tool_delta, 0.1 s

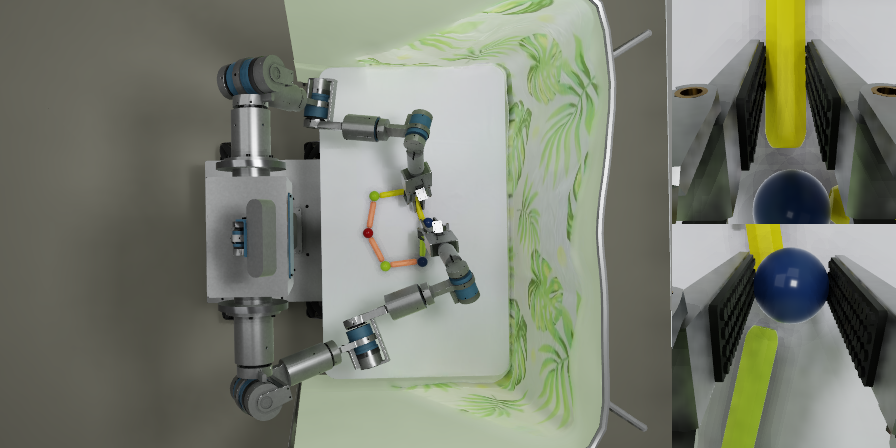R 337 1941 4, -5 94 34, 99 0 15, 33. L 309 1970 56, 17 88 -45, -94 1 -33, 18. Camera 1991, 2 100 0, 100 -2 0

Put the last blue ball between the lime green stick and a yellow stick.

R498498502500500500490 L498501499500500500493
